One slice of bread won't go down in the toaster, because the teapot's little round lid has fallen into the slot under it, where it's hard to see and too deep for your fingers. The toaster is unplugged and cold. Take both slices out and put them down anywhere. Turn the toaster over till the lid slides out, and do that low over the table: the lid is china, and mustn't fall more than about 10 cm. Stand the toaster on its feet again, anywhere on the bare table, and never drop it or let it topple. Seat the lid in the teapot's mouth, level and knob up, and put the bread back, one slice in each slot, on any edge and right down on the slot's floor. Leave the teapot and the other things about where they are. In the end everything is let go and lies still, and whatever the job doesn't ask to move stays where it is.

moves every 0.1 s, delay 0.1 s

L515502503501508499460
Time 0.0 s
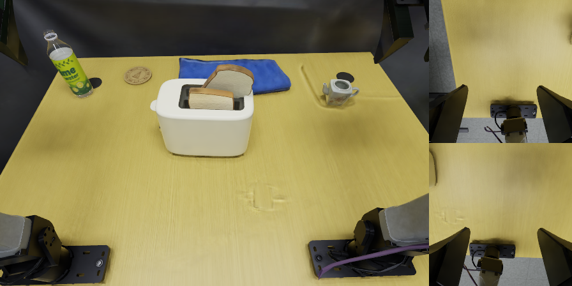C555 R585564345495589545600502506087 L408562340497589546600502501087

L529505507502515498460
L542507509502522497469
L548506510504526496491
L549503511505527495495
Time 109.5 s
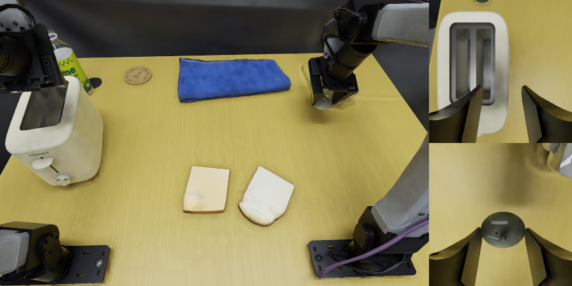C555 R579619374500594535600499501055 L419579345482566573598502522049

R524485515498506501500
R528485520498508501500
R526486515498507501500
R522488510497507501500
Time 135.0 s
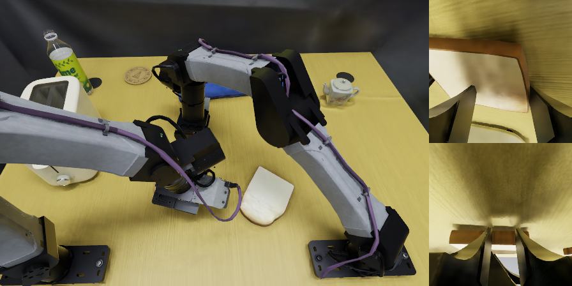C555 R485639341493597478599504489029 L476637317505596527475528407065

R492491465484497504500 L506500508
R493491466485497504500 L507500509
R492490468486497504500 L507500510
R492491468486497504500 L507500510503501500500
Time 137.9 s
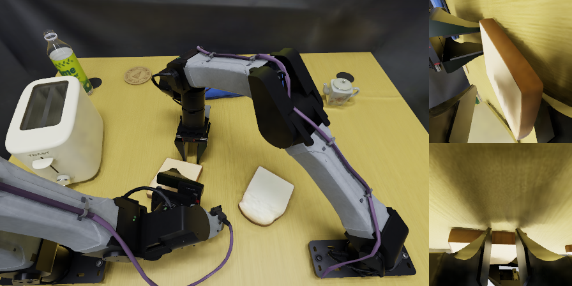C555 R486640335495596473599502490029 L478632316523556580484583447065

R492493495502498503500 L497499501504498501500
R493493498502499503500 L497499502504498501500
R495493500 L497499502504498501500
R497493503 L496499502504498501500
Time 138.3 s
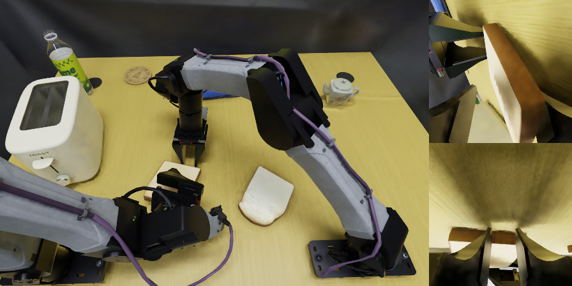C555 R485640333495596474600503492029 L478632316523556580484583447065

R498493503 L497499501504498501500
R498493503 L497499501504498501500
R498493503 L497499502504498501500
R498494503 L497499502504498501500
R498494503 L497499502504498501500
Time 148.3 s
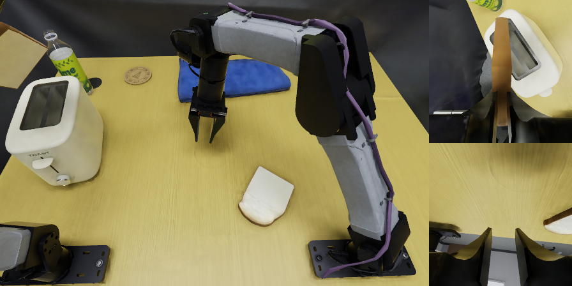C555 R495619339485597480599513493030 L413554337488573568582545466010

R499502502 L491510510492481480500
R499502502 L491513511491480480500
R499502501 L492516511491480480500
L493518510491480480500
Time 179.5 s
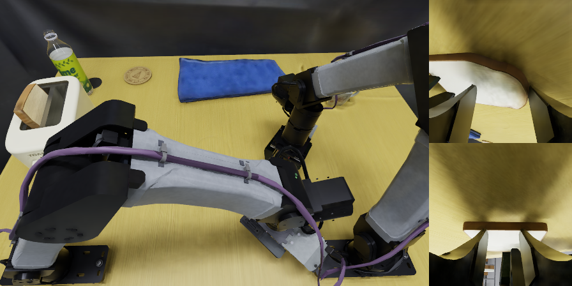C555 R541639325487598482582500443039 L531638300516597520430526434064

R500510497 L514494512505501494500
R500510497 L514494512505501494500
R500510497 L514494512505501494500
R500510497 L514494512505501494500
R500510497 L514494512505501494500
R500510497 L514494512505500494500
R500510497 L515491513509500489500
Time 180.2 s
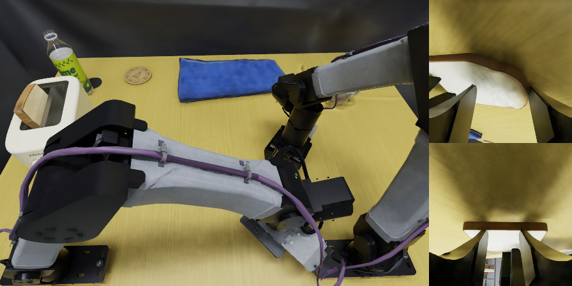C555 R541639325487598482582500443039 L531638300517597520429526434065

R500509497 L517488514513500485500
R500509497 L515486513517500480500
R499508497 L513485511522500477500
R500508497 L512484510524499475500
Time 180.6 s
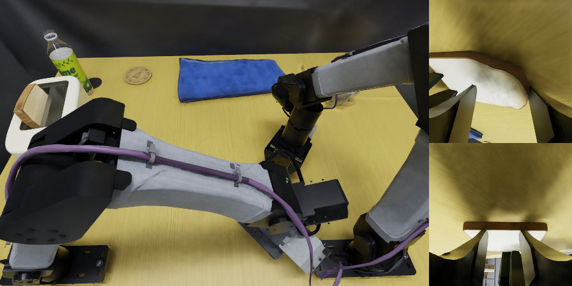C555 R541639325487598482582500443039 L531637300526593526431536437065

R499507497 L511484509524498475500
R499507497 L509485509523498475500
R500507497 L508486508522497475500
R500507497 L507488507521497475500
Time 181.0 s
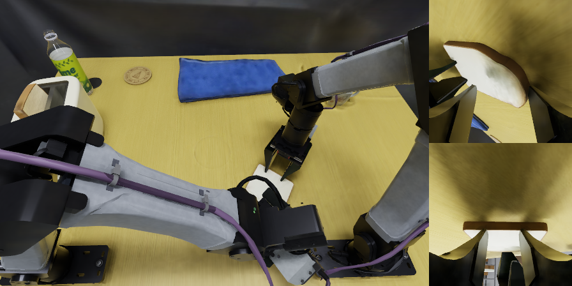C555 R541639325487598482582500443039 L530635299540582540437557447065

R500507497 L507490507520497476500
R500507497 L507492508518497476500
R500507497 L508493509516496477500
R499507497 L508494510511496481500
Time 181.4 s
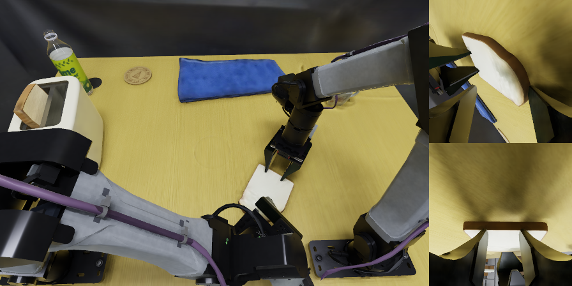C555 R541639325488598483582500443039 L530633298555563555449577462065

R499507496 L508495511506497486500
R498507495 L507496510503497489500
R498507494 L506497510501497491500
R497507494 L506497510501497492500
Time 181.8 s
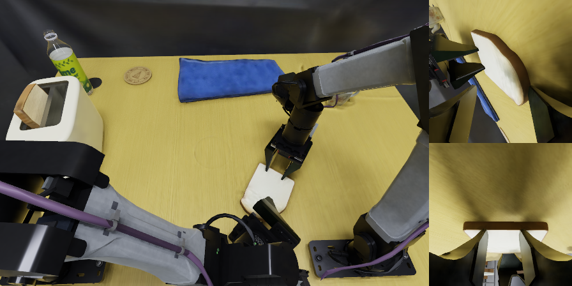C555 R542639326489598485582500443039 L531632298558558558454581465065

R497507493497500501500 L505498509501498492500
R497507493497500501500 L505498509500498493500
R497507493497500502500 L505498509500498493500
R497507493497500502500 L504498509500497493500
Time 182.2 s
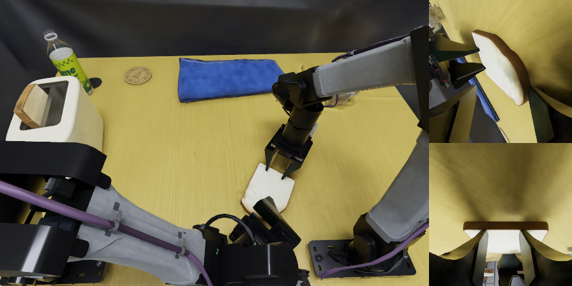C555 R542639326489598485582500443039 L531632299558557558454582466065

R497507493497500502500 L504498509500497493500
R497507493497500502500 L506495511496497497500
R497507493497500501500 L509492513492497502500
R497507493497500502500 L513492517488497507500
R497507493497500502500 L516491520484497510500
R497507493497500502500 L518490523483497509500
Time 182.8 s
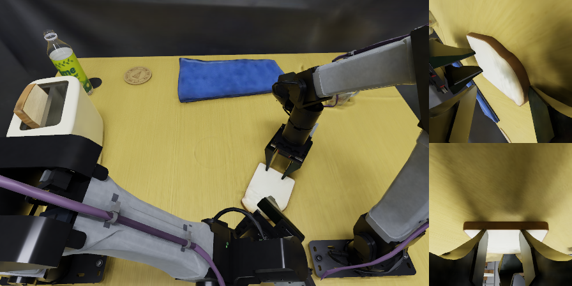C555 R542639326489598485582501443039 L532633299551569552445572458065

R496507492497500502500 L520489524485496508500
R496507492496500502500 L519488523491496503500
R496507492496500502500 L520487524494496501500
R496507492496500502500 L521486525496496499500
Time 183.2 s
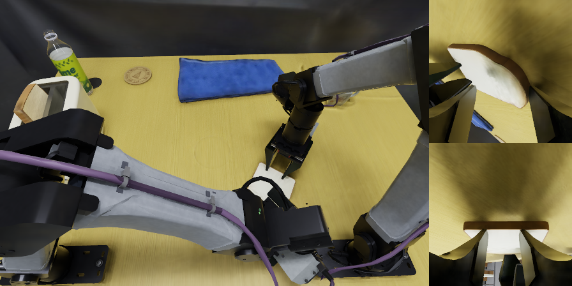C555 R542639326489598486582501443039 L533635300538584539435554447066

R496507492496500502500 L522486526497495499500
R496507492496500502500 L522485526500495497500
R496507492496500502500 L523485527501496496500
R496507492496500502500 L524486528501496496500
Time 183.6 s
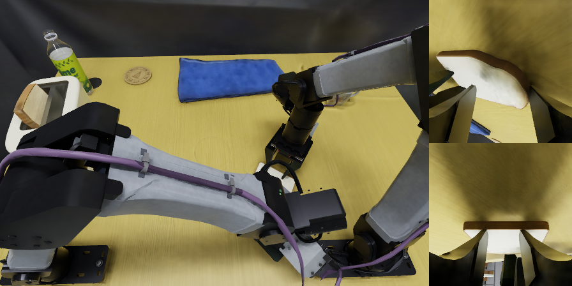C555 R542639326489598486582501443039 L534636301528591530430541441066

R496507492496500502500 L525486528501496495500
R496507492496500502500 L525485528504496493500
R496507492496500502500 L524484527507497490500
R496507492496500502500 L524483527509497488500
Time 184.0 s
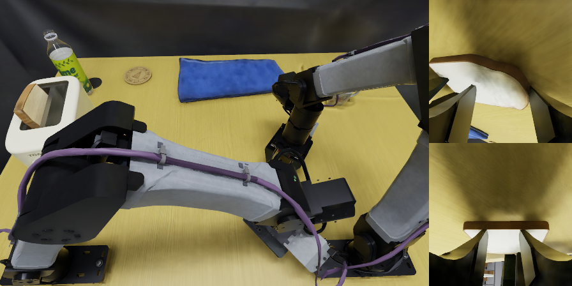C555 R542639326489598486582501443039 L534637301521595523428531438066

R496507492496500502500 L524483527510497488500
R496507492496500502500 L524483527510497488500
R496507492496500502500 L525483527510497488500
R496507492496500502500 L524483527510497488500
R496507492496500502500 L524483527510497488500
R496507492496500502500 L524480527514497483500
R496507491496500502500 L523478526518497479500
R496507492496500502500 L518477522523497474500
R496507492496500502500 L514477518526496471500
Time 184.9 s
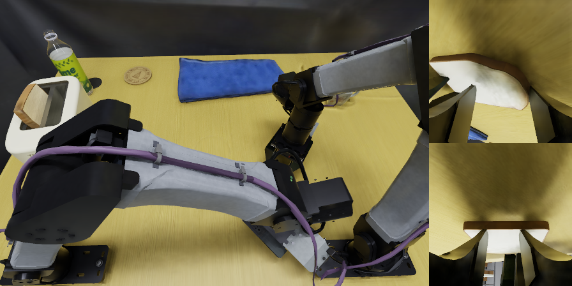C555 R542639326489598486582501443039 L534637301525594524429535438066

R496507492496500502500 L511478515528496471500
R496507492496500502500 L509481513525496474500
R496507492496500502500 L508483513521495477500
R496507492496500502500 L507486512518495480500
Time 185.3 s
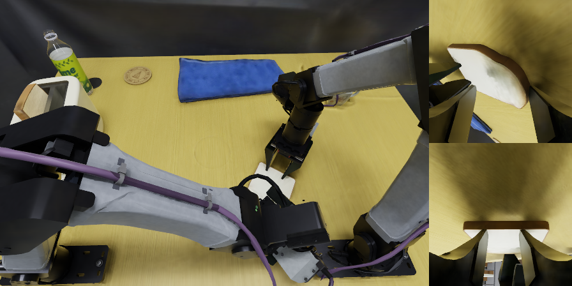C555 R542639326489598486582501443039 L533634300542581540437558448066

R496507492496500502500 L505488510515495482500
R496507492496500502500 L504490509514496482500
R496507492496500502500 L503491509512496483500
R496507492496500502500 L503493508512496482500
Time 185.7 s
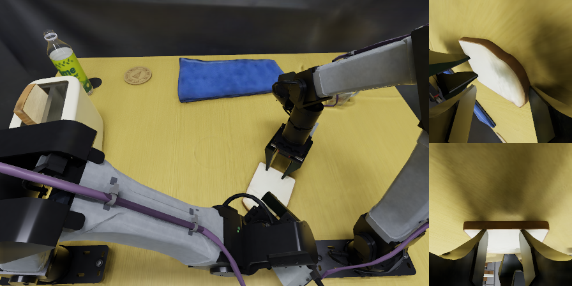C555 R542639326489598486582501443039 L532633300551569551446572457065

R496507492496500502500 L502495508513497480500
R496507492496500502500 L503496508510497483500
R496507492496500502500 L503496510507497487500
R496507492496500502500 L504497510503496491500
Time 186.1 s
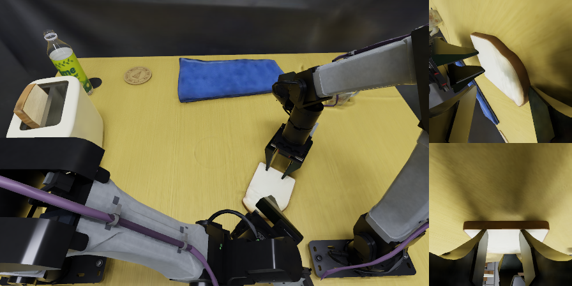C555 R542639326489598486582501443039 L532632299558559556453581464065

R496507491496500502500 L504498510502497492500
R496507492496500502500 L504498510501497493500
R496507491496500502500 L504498510501497493500
R496507491496500502500 L504498510501497493500
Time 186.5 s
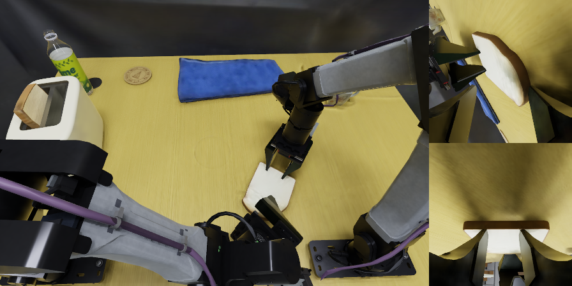C555 R542639326489598486582501443039 L532632299559557557454582465065

R496507491496500502500 L504499510501497493500
R496507491496500502500 L497502503500497495500
R496507491496500502500 L490505496498497496500
R496499493496500502500 L490505497494497501500
R497490494496500502500 L490505497490497506500
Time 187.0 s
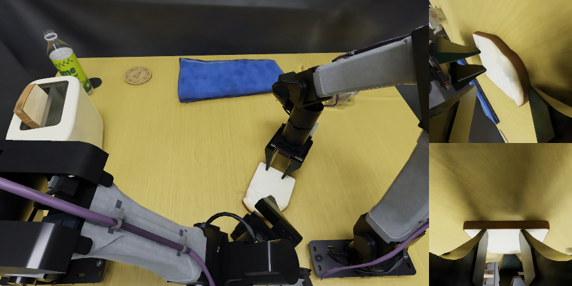C555 R542639326489598486582501443039 L532632299559556558456583465065

R498483495496500502500 L491506498486497512500
R498475496496500502500 L492506498482498516500
R501475500496500502500 L491508498480499518500
R503476504497500502500 L490508497480499519500
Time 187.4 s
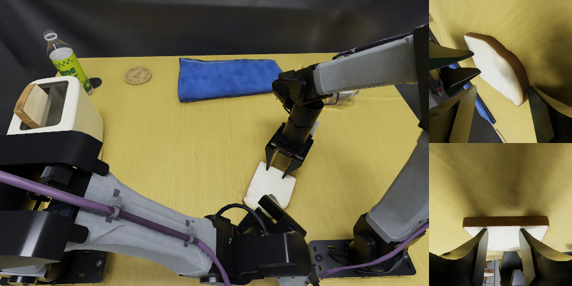C555 R542636326490598484582499443039 L533633300551569551448572455065

R507482510498500503500 L489509497480499520500
R511489513498500503500 L491509496481499520500
R511499511498500503500 L491510496482499520500
R507509507497499502500 L490510495482499520500
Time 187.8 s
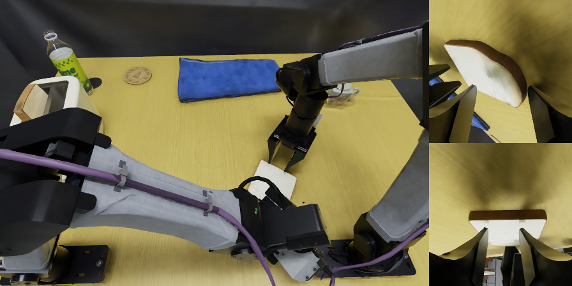C555 R545634330489598485582500442039 L533635301537585538437553443065

R503515502497499502500 L488508493487499515500
R501517503 L487506493491499511500
R500515504 L486505492494499507500
R501514502 L489504493496499505500
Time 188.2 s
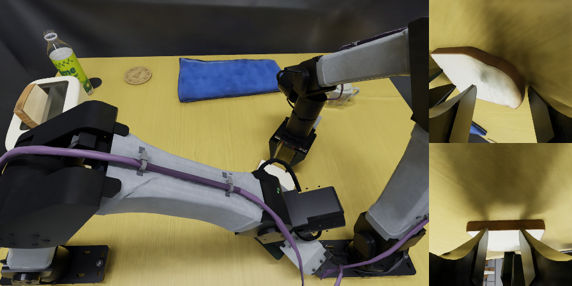C555 R545637330490598483582499443039 L533636301530591530433542439065

R501514502 L491504495497499504500
R501515502 L491503495497499504500
R501515502 L491503495497499504500
R501517502 L491503495497499503500
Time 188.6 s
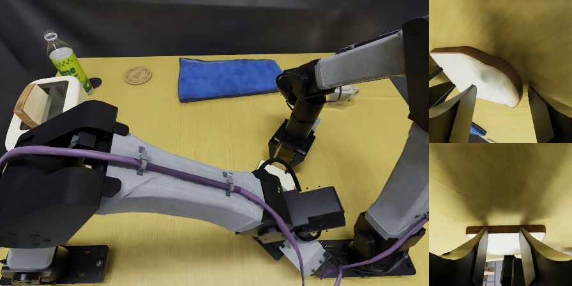C555 R545639330489598483582499443039 L533636301529591530433541439065

R501519501 L492503495498499503500
R501520501 L492503495498499503500
R501520501 L492503495498499503500
R501520501 L492503495498499503500
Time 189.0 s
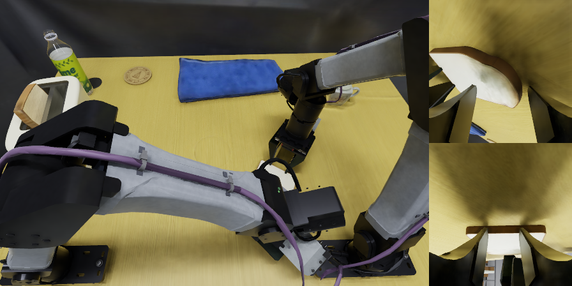C555 R545639330488598483582500443039 L533636301529591529433541438065

R501520501 L492503495498499503500
R502520501 L492503496498499503500
R502520501 L492503496498499503500
R501520501 L492503496498499503500
R502520500 L492503496498499503500
R502520501 L492503496498499503500
R502520501 L498502501498499503500
R502520501 L504502507498499503500
R502520501 L510500512
R502520501 L515499516
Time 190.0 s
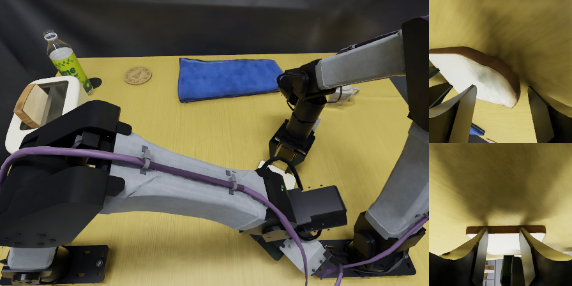C555 R545639330488598483582500443039 L533636301525593527432537437065

R502520501 L515497517501500499500
R502520501 L515495516503501498500
R502520501 L512493514508501492500
R502520501 L511490512514502486500
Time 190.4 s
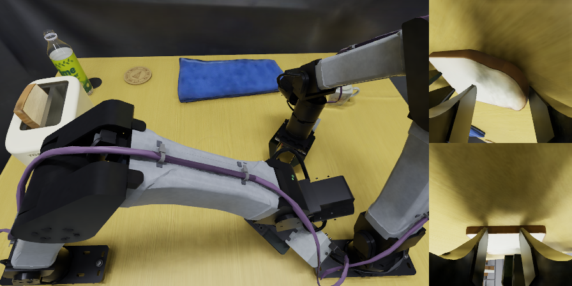C555 R545639330488598482582500443039 L534637303523594526432534435065

R502520501 L509488509518502481500
R502520501 L508487508522501479500
R502520501 L508489509518500483500
R502520501 L507489509518499483500
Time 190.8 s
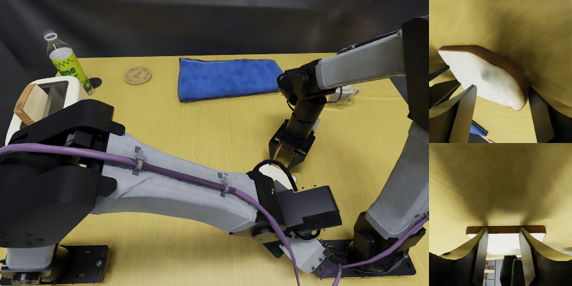C555 R545639330488598482582500443039 L534635302536586536436551442065

R502520501 L506489507518499481500
R502520500 L504490506520499479500
R502520501 L503492505520498478500
R502520501 L504493506516498483500
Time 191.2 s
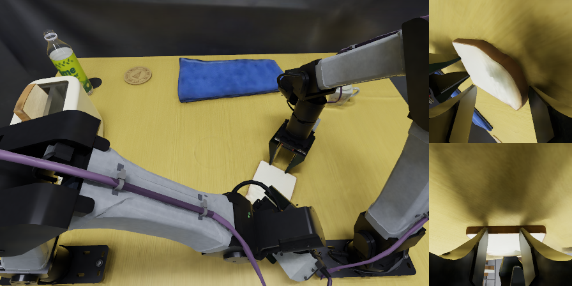C555 R545639330488598482582500443039 L534634302547575546443566451065

R502520501 L505493508515498483500
R502520501 L505494509515498482500
R502520500 L504496507513498485500
R502520501 L504496506509498489500
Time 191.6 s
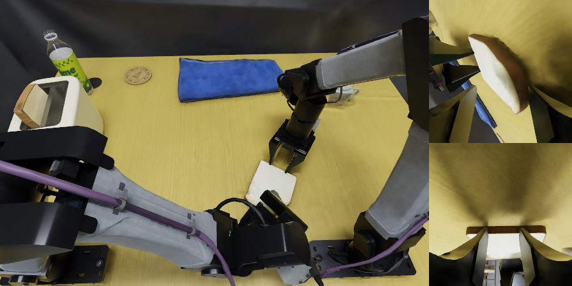C555 R545639330488598483582500443039 L534633302557561555454579460064

R502520501 L503498506506498494500
R502519500 L500498504504499496500
R502519500 L499499503503499497500
R502519501 L498499503503499497500
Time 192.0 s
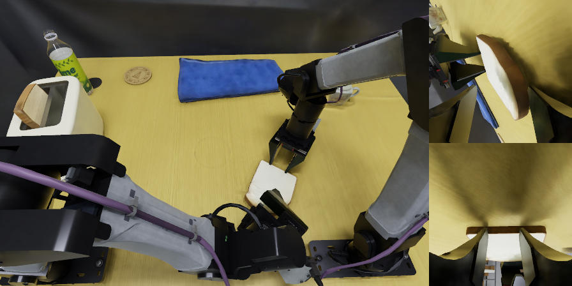C555 R545639330488598483582500443039 L535632303560556557458583463064

R502519501 L498499503503499498500
R502519501 L498499503503499498500
R502519501 L498499503503499498500
R502519500 L498499503503499498500
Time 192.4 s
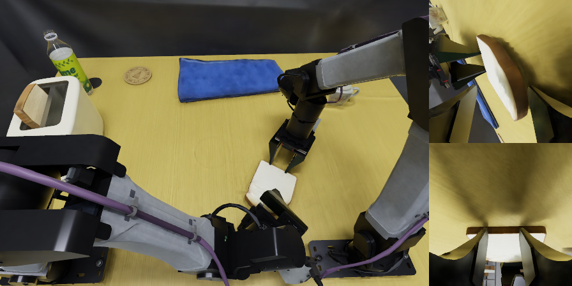C555 R545639330488598483582500443039 L535632303560556557458583463064

R502519500 L498499503503499498500
R502519500 L498499503503499498500
R502519500 L498499503503499498500
R503519500 L498499503502499498500
R502519500 L498499502
R502519500 L499499502
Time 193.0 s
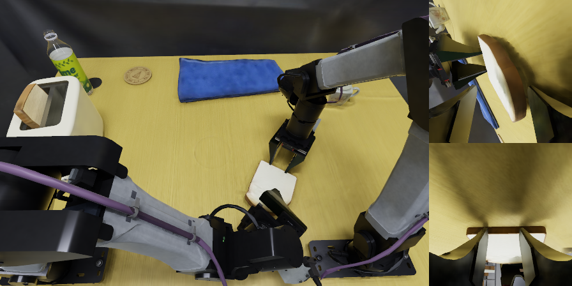C555 R545639331488598483582500443039 L535632303561554558460584464064

R502519500 L499499502
R502519500 L498499502
R501515499 L498495505500498498494
R500511499 L498491508498497496494
R500509499 L499486512496497494488
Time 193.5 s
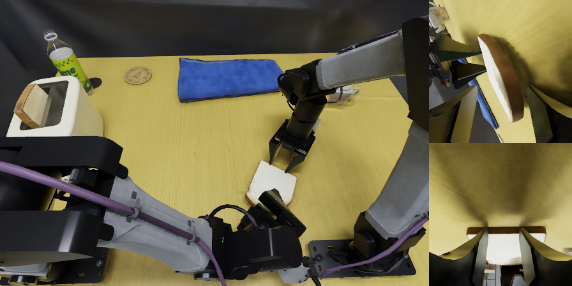C555 R545639331488598483582500443039 L535633303561554558459584464059

R500507499 L501480514495497491488
R500507499 L503475513494497490488
R500507500 L506469509494498488488
R500507500 L509467505495499488488
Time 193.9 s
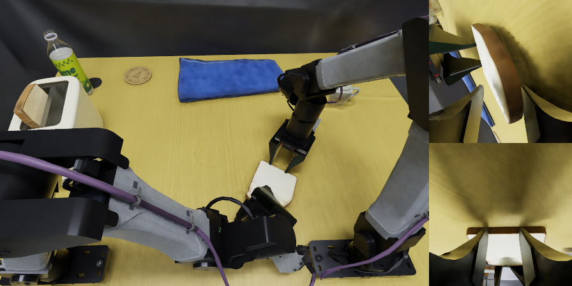C555 R545639331488598483582500443039 L533634308559556559461583460044

R500507500 L509467504496499488488
R500507500 L509468503497499489488
R500507500 L509468503498499489488
R500495500 L509468503499499490488
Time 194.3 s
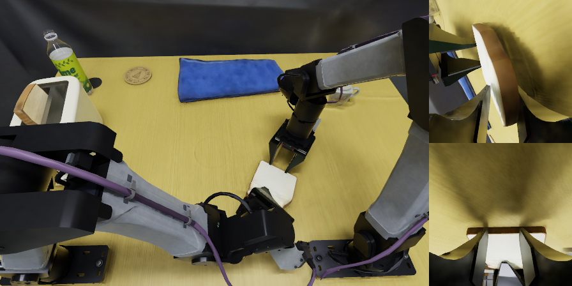C555 R545639331488598483582500443039 L533634308560557556462582457025

R501483500 L509467504499499490488
R504470504 L509468504499499490488
R506456507 L509470503499499490490
R506455507 L508474502500499491491
